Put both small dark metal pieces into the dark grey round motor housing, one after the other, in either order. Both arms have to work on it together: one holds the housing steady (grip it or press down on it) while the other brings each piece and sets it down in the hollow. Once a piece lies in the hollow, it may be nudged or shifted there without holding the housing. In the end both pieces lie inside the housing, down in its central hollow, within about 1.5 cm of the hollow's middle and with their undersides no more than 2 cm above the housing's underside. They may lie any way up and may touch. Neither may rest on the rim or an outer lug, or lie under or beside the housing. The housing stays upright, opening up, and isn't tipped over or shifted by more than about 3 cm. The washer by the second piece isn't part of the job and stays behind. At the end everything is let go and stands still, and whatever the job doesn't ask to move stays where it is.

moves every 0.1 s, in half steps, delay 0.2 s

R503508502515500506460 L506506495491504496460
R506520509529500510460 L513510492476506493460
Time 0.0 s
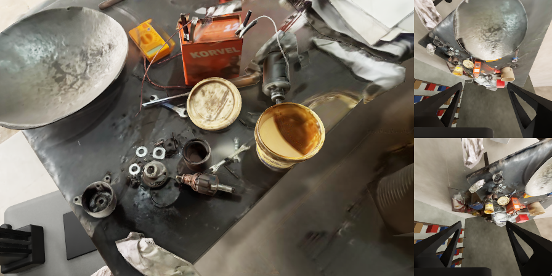C564 R408552239554581522467496594089e341552171 L369552351556582510474506596089e276551369

R508526506535502512460 L514512490470508491460
R507522507535502509473 L515508493471506490460
R507522507536502510490e482548509 L515508493472506488462
R507522507535500512500e487552513 L515508493473508489478e503534495
R506514509535500509500 L514508490473508489500e508536496
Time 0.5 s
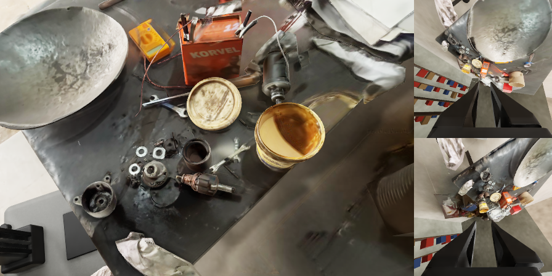C564 R410556240547577543470468590029e336558172 L373555349561579491481525595012e275554368

R506512509534500506500 L516498491473508486500
R505520511535500509500 L514498490473508486500
R503520509535500509500 L513506492472508491500
R505518511535500509500 L512506489472508491500
R505520511534500511500 L514506490472508488500
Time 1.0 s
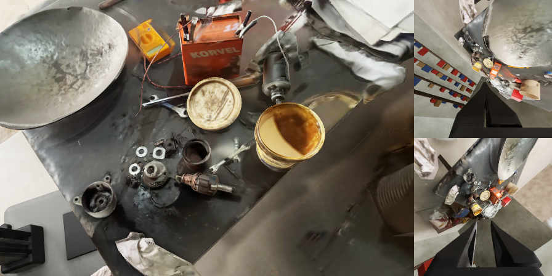C564 R412561242541563566475438574028e332569175 L376559346565569469491548587000e276561367

R507518512535502512500e492546526 L514504490472508488500
R511520512534504514500e492548529 L513504492472508488500
R514522515533506515500 L516502491473508489500
R516522518533506515500 L515504489473508489500
R520532524530508520500 L516504487472508488500
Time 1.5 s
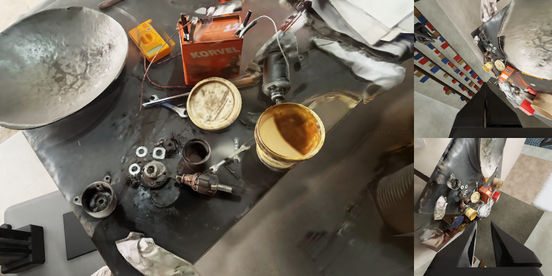C564 R414566244536544582485416552028e329579181 L380562343567554449502567574000e277568365

R522536527526508522500 L519508486471508490500e510522492
R525538534521510526500 L524510483471508490500e512520493
R529542539517512528500 L530512481471506490500
R528544544509512530500e512514511 L540518474471504490500
R529544546503510531500e520510509 L547522467473502489500
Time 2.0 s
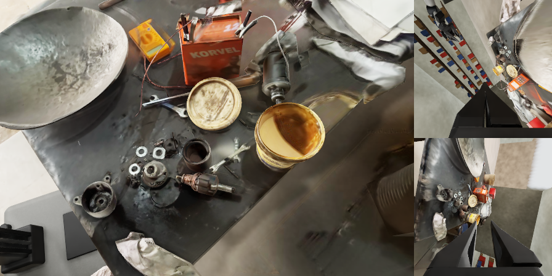C564 R420576250536531588509405530028e328584185 L384566338564536432513582555000e281574364

R517524531499504519500 L531508480483500493500
R515522527494504515500 L532506481489498495500
R521532536491508523500 L546516471489498495500
R514532536491504520500 L537520470489500498500
R515528532491502520500 L537514474494496498500
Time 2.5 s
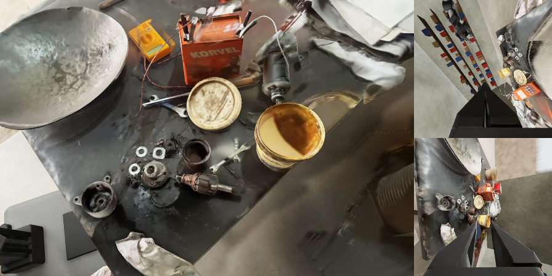C564 R428585259536536586533409524028e332586186 L393573331564523426517589542000e286581361

R521534536489506524500 L549518471498492499500e532530481
R514528533489504519500 L539518468499494502500e529530476
R515524532489504519500 L541516472502492504500
R520532535489506524500 L550522469507490505500
R514528529489504519500 L539520468505494503500
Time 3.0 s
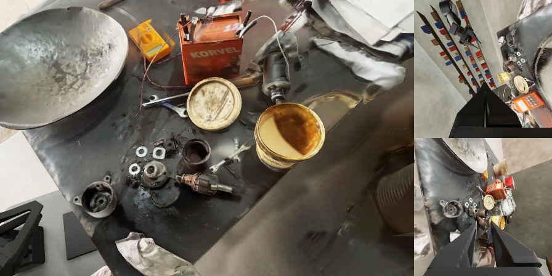C564 R433593267532548582553419526028e340584185 L401580322565522427514590541000e293587358

R517522524486508517500 L540516474505492503500
R519530530484510520500 L549524468508490506500
R512524525489506517500 L539520468505492506500e531522475
R515518520487508515500 L540518474507490505500e530524470
R517528521482512519500 L545526466508488506500
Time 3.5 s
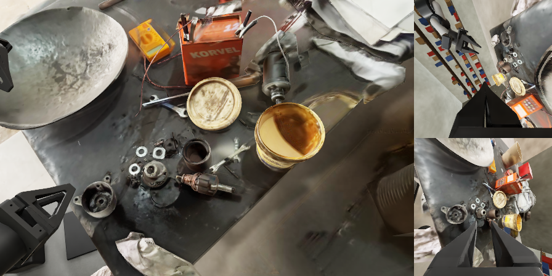C564 R436601275527561575570434529028e350581186 L411587313567531433507588548000e299590355

R513522521487508515500 L536522464504492505500
R516516516485510514500 L538524473504488508500
R516524516480514518500 L544532467506484509500
R508516517485508511500 L532526464503488507500
R511512512483510510500 L529528469503484507500
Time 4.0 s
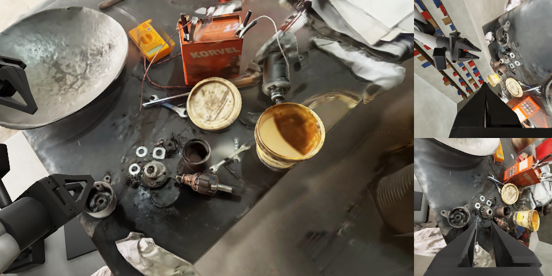C564 R440607280522574563582450529028e359579190 L419594305570540441498583555000e305594349

R509520511477514516500 L531538461503478509500
R505512513485510511500 L519530457499486509500
R510506510483512508500 L511530466497480508500
R508518506474516514500 L510538468499472509500
R498518513470514516500 L489540449492474512500
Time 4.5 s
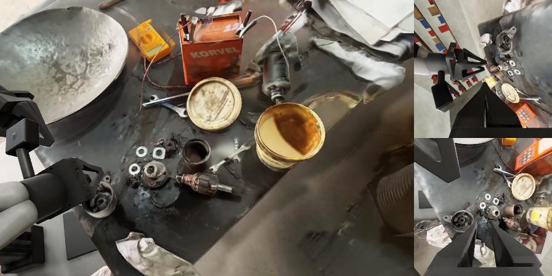C564 R441612284519585549590465527028e369577196 L425602295575547453486581557000e307599339

R508508510470516511500 L483530464490470508500
R509508508472518510500 L481528470491470506500
R505510511470518511500 L476532464490472508500
R502510511472516512500e557444556 L478532468491472506500
R507504512476514510500e552440552 L485530473489474505500
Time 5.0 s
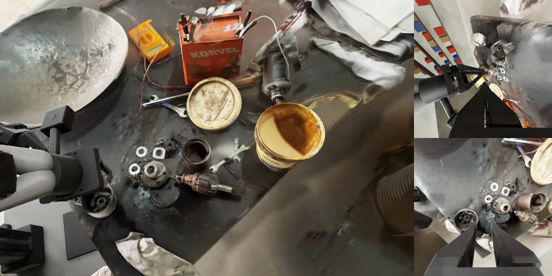C564 R441619285511597522597484519028e380571207 L422611286580551470467581549000e299604324

R510496507482510505500 L490524479492482504500
R505498506488506504500 L503524485496490502500e502498504
R499504504489506505500 L511520491496494499500e513498521
R499506502489506505500e517466524 L513516492498496499500
R498504503493504503500e518464520 L508516491
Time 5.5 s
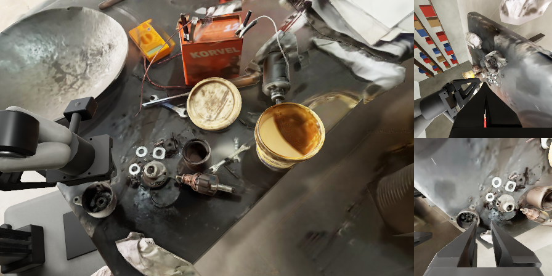C564 R442621287505600504599494511028e390561217 L420617282583553481456582538000e293604315

R508494503496504499500 L508512488
R509496501494504498500 L509506494498496499500e515498520
R502502501494504501500 L511504495e517498524
R496506502496502502500 L507506493
R497504501495502504500e509476516 L503516492
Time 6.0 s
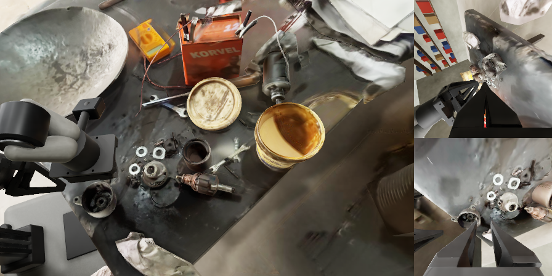C564 R442622287502600498600498507028e393556222 L422620280583553483455582537000e296604317

Re509472511 L503510495
R504496501 L502504497
R506496499 L502500497e507498512
L502500497e507498512
L501500496
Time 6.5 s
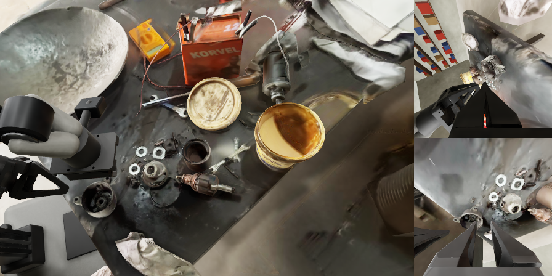C564 R441622288499600495600501506028e394553225 L422622280583553483455581537000e297604319

L499502494
L499502494
hold
hold
hold
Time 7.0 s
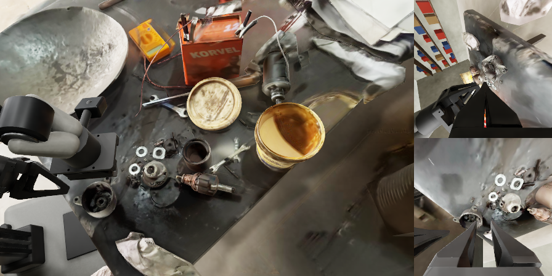C564 R441622288500600495600500506028e394553225 L423622280583553483455582537000e298604320

hold
R490510510490510500492 L507518500
R481520524480520501492 L515536503
R473520542479520503495 L516540501
R475512548482520502500 L520528506
R480514540482520502500 L517512504
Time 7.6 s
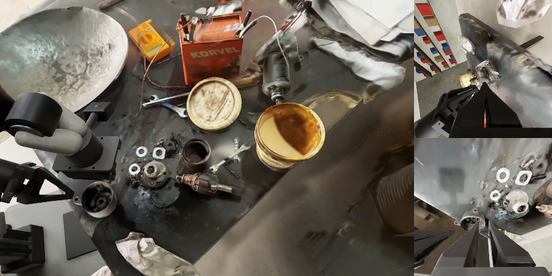C564 R439627288499599485600501495020e394552233 L423629278582554482455581537000e299604320

R479520534483518503500e488482596 L511510505e515498510
R481514528489512502500e487482579 L509504504e513498513
R489510519496506499500 L508506506
R498512506 L503508502
R498518496497502501500 L502508501
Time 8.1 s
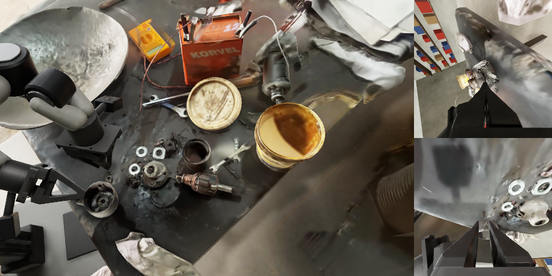C564 R434631295494596472598501480019e393550254 L426631279583553483456582536000e302604321

R496518495 L500510500
R499512502 L500512500
R499510504500500500500 L500514500e508498510
R499512502 L498516499e508498513
R499514502 L499512502
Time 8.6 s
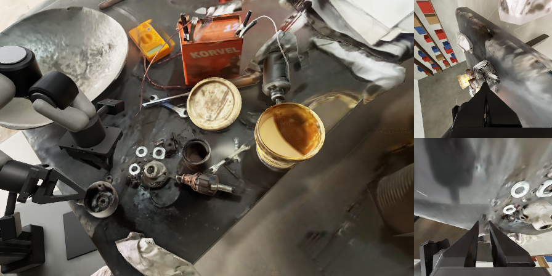C564 R434634295494595470598500479019e392551256 L427631279584551482457583536000e303604321

R498508503 L498510503
R501504503e499492509 L496510502
Re499490509 L496512502
R502498504 L496512502
R504496505 L496510502
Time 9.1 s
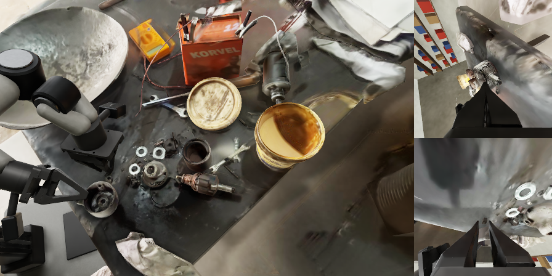C564 R433637294493595470597500477019e391552257 L428631279584551482457583536000e304604322

R502498504 L497510501
L497508501
L497508501
L497508501
L497506501
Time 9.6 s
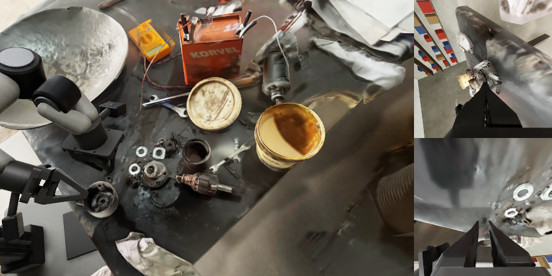C564 R434636295494595470598500478019e391551257 L428631279584551482457583536000e304604322

L497506501
R497506498 L497506501
R498510496 L496506499
R499512494 L496506499
R500514493 L497506501
R501514491 L497506501
R501514491 L497508501
R502508494 L497508501
R505504493 L497506501
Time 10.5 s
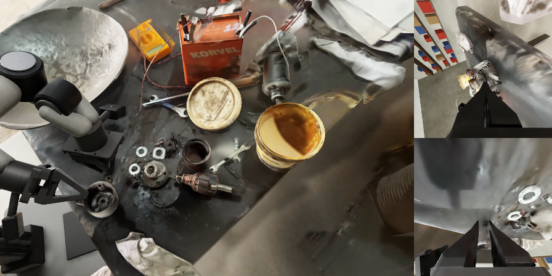C564 R433639294493595470598500479019e391552257 L428631279584551482457583536000e304604322

R506502495 L497506501
R506502495 L497506501
R505500496 L497506501
R505500496 L497506501
R503500495 L497506501
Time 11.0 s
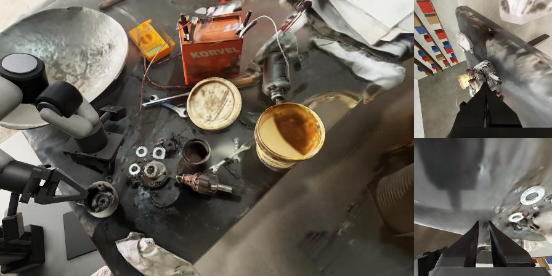C564 R433639294493595470598501479019e391553257 L428631279584551482457583536000e304604322

L496506499
L497506498
L497506501
R501504498 L497506501
R501506498 L497506501
R500504500500502500481 L497506501
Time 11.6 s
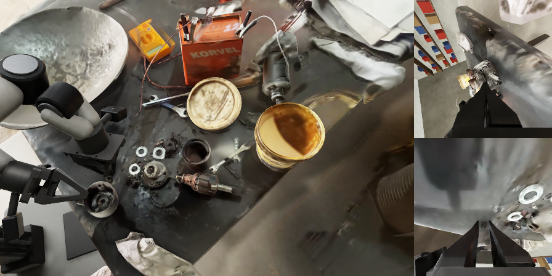C564 R433639294493595470598500479019e391553257 L428631279584551482457583536000e304604322

R499504502500500500481 L497506501
R493504503501500503494 L497506498
R493504503501500503494 L497506498
R492504502501500503494 L497506501
R491498506 L497506501
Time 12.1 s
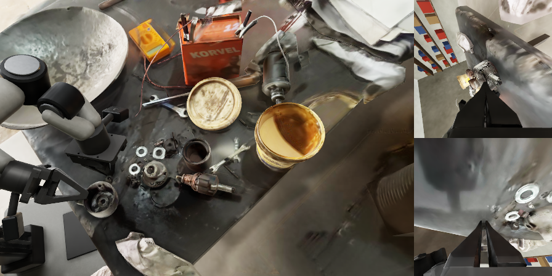C564 R434640293494595470598499478008e391553257 L428631279584551482457583536000e304604322

R492494509 L498506499
R494480513 L497506501
R496470517 L497506501
R496452519 L497506498
R496442524 L497506498
R500442510510502507494 L498506499
R499452487518504510494e522464443 L497504501
R501476450524510514494 L497504501
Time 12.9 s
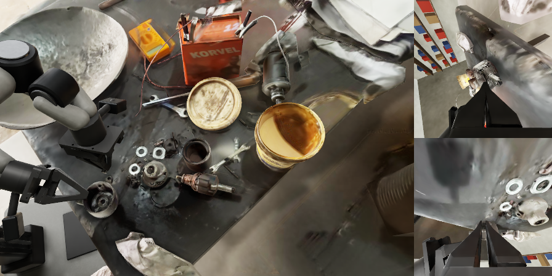C564 R435631295494595470598499478007e392548256 L428631279584551483457583536000e304604322

R511492430525512512494 L497504501
R506502448515508510494 L497504501
R494508459512504511494 L497504501
R487502479519502511494 L497504501
R496500471519504511493 L497504501
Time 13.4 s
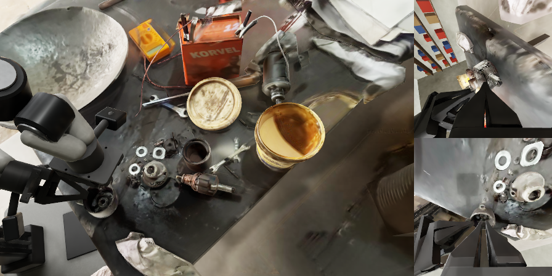C564 R436626284483598488595513471008e396545236 L428631279584551483457583536000e304604322

R499504466512504508494 L497504501
R490510483507502507494 L497506501
R487512501508500506494 L497506501
R488512504508498506494 L497504501
R491510499507500505494e498496492 L497504501
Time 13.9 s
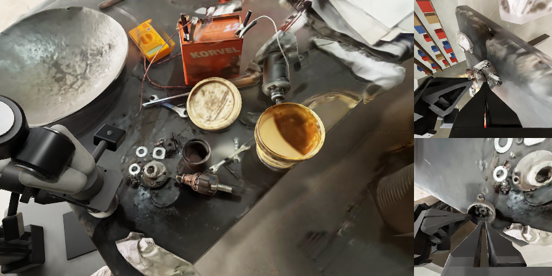C564 R436627278478597499593521470008e395547225 L428631279584551483457583536000e304604322

R491508499505500503494e500494493 L497504501
R494506501 L497506501
R498508496503500502494 L497504501
R496506499 L497504501
R493506500 L497504501
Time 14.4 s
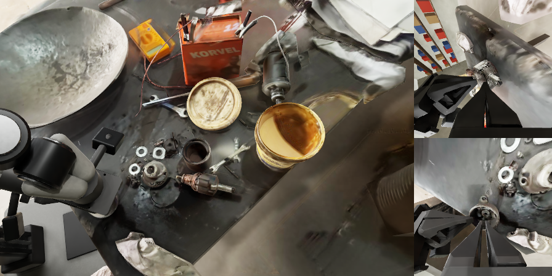C564 R434629278475597504593525472008e395548223 L428631279584551483457583536000e304604322

R497500505 L497504501
R497498508 L497504501
R496498509 L497504501
R496496509 L497506501
R497498508 L497504501
R499498504 L497504501
L497506501
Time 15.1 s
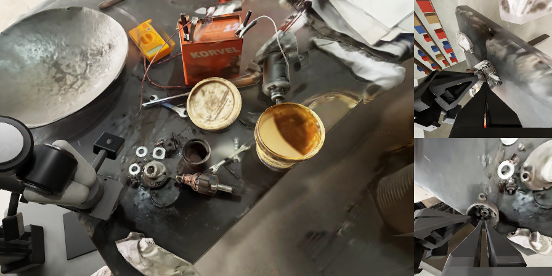C564 R434631276475597504592525471008e394549222 L428631279584551483457583536000e304604322

R498500503 L497504501
L498504499
R498510503 L497504501
R497518505 L497506501
R497522505 L497504501
R497524498 L497504501
R501518496 L497504501
R505512496 L497506501
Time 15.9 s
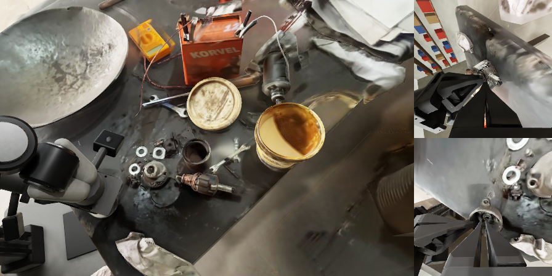C564 R433633278474596505592527472008e394550223 L428631279584551483457583536000e304604322

R505512496 L497504501
R503514495 L497504501
R501516496 L497504501
R501512496 L497504501
R503506495499500497514 L497504501
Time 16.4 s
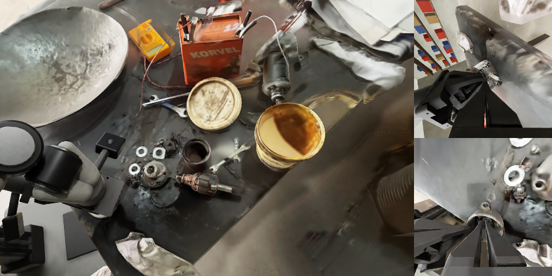C564 R432636279473596505592527472008e394552224 L428631279584551483457583536000e304604322

R506502495499500497505e502492501 L497504501
R505502493e503490502 L497504501
R503502492 L497504501
R503502492 L497504501
R502502494 L497504501
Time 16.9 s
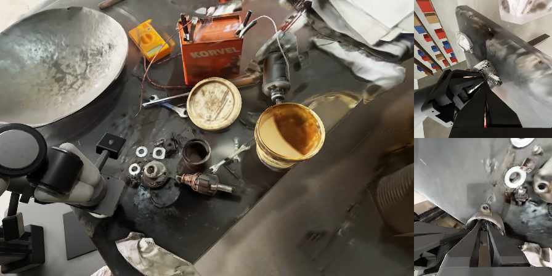C564 R432637279474596506592527472012e394552224 L428631279584551483457583536000e304604322

R501502496 L497506501
R499504494 L497504501
R501502496 L497504501
L497504501
L497504501
L498504499
L497504501
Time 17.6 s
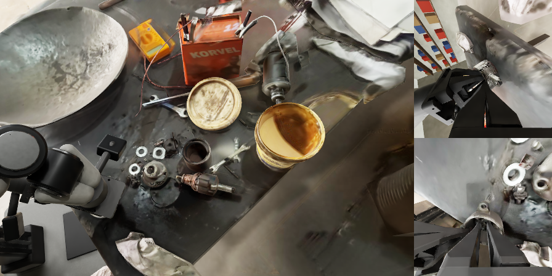C564 R433637278474597505592526472012e394551224 L428631279584551483457583536000e304604322

L497504501
L497504501
R510462500 L497504501
R519424496 L497506501
R540428520500512493506 L497506501
R548456547501522488506 L498504499
R522486549502514494500 L497504501
R517504546500516493500 L497504501
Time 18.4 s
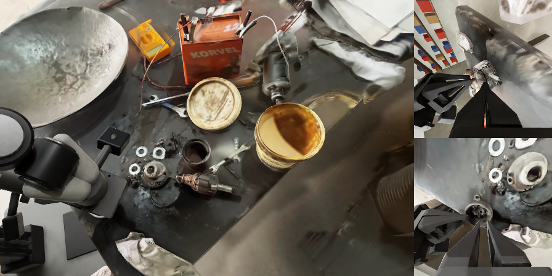C564 R439626279479597506592522467015e395546225 L428631279584551483457583536000e304604322

R534508550498528489500 L497504501
R529506546500522490500 L497506501
R518508556501516491500 L497506501
R522514546498520492500e497512561 L497504501
R520514542500518493500e497504561 L497504501
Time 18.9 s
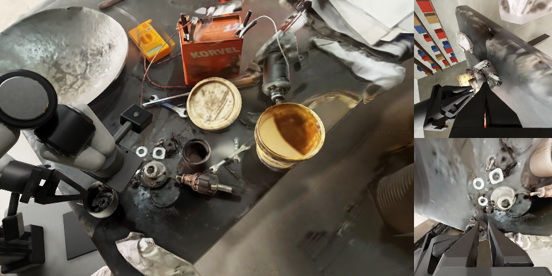C564 R447626290489599509586514451017e396551238 L428631279584551483457583536000e304604322

R509506540502510497500 L497504501
R504510529 L497504501
R499518519 L497506501
R502518511501502498500 L497504501
R500518507 L497506501
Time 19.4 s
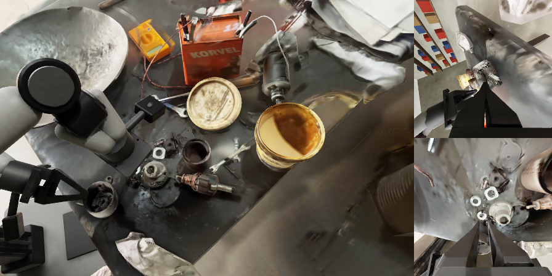C564 R451630297494599509581510442017e395552248 L428631279584551483457583536000e304604322

R497516508 L498504499
R497512508 L498504499
R500510507 L497504501
R500512507e501488513 L497504501
R500512507e501486513 L497504501
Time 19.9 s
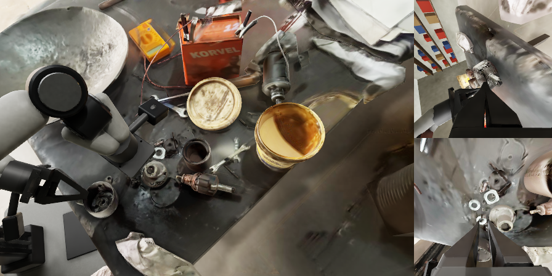C564 R451633298495599509580509441017e395553251 L428631279584551483457583536000e304604322

R497504508 L497504501
R501494513 L497504501
R500494510 L497506501
R502496508 L497504501
R500498507 L497504501
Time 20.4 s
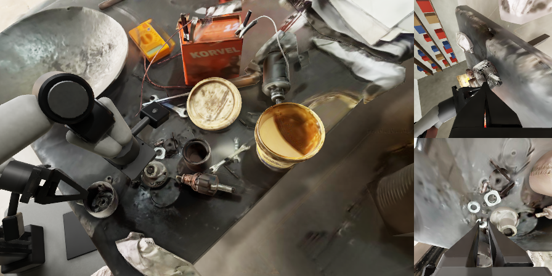C564 R451636298494599509580510441017e395552252 L428631279584551483457583536000e304604322

R500498507 L497506501
R499498504 L497504501
L497504501
L498504499
R502506501 L497504501
R502512501 L497504501
R499514504 L497504501
R499508502 L497504501
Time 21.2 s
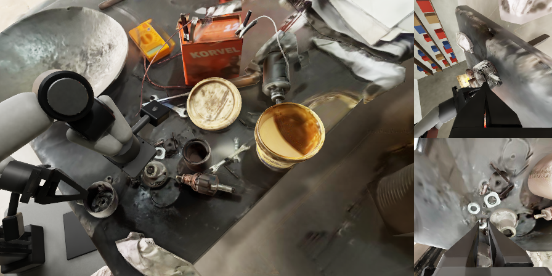C564 R452636298495600509580509441017e394552253 L428631279584551483457583536000e304604322

R497508501 L498504499
R500512500 L497504501
R499514502 L497506501
R496512499 L498504499
R497508498 L497504501
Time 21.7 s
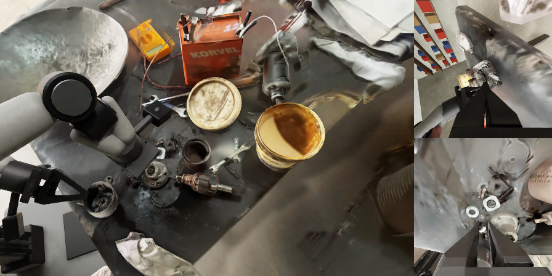C564 R452638299497600508581508441017e394552256 L428631279584551483457583536000e304604322

R497506498 L497504501
R497504498 L497504501
R497504498 L497506501
R497504498 L498504499
L497504501
L497504501
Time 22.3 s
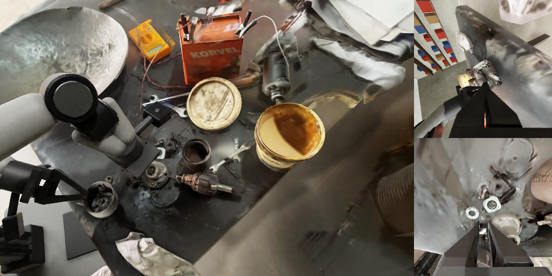C564 R452639299496600508581508441017e394552256 L428631279584551483457583536000e304604322

L497506501
L497506501
R500502500 L497506501
R501504498 L497504501
R500504500500502500489 L497504501
R500502500500502500489 L497504501
L497504501
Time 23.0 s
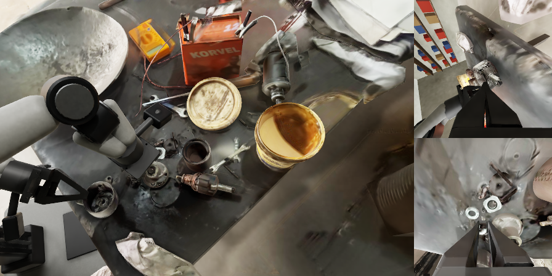C564 R452639299496599509580509441014e394552256 L428631279584551483457583536000e304604322

L498504499
L497504501
R499470497 L497506501
R502440494 L497504501
R500428478498494499490 L497504501
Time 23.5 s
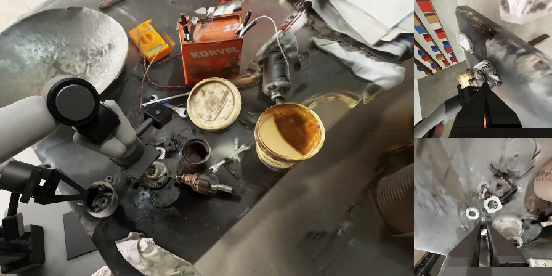C564 R451639299494599510580510440011e394552255 L428631279584551483457583536000e304604322

R499426466498488499490 L497504501
R474460449499480509490 L498504499
R459488436499474516490e509456431 L497504501
R472500452499482512490e504464455 L497506501
R481494460500486507490 L497504501
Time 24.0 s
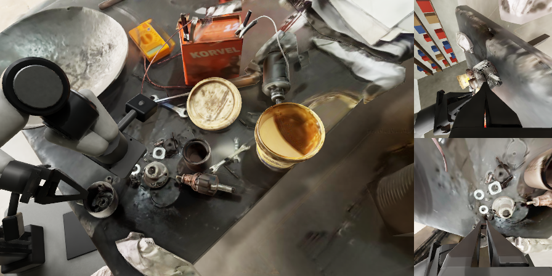C564 R447627293489599509586514450011e397547242 L428631279584551483457583536000e304604322

R478488473503480507490 L497504501
R469492471502480511490 L498504499
R480496472500488507490 L497504501
R485504480499492504490 L497504501
R485506494502492504490 L498504499
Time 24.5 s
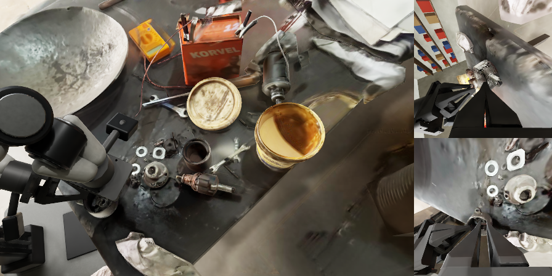C564 R440627283480598506591521464011e397541233 L428631279584551483457583536000e304604322

R483510496502492504490 L497506501
R487508494502494504490 L497504501
R487506494 L497504501
R489506495501496503490 L498504499
R489508495e500492500 L497504501
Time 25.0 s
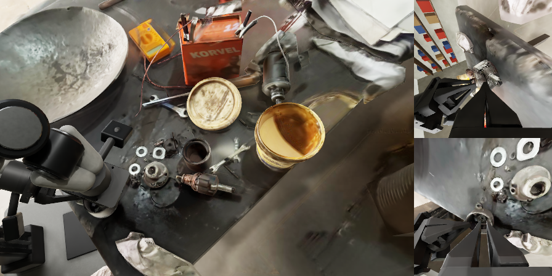C564 R438629281477597505592523469011e396541230 L428631279584551483457583536000e304604322

R487510494501496503490 L497506501
R493504495 L498504499
R506498495 L497504501
R505498496 L497504501
R505498496 L497504501
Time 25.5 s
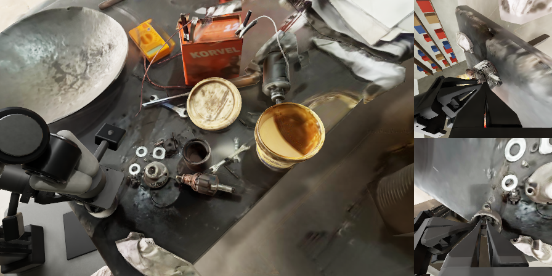C564 R433631281473596506592527472011e396541229 L428631279584551483457583536000e304604322

R505498496 L497506501
R504498498 L497504501
R504498498 L497504501
L498504499
L497506501
L497504501
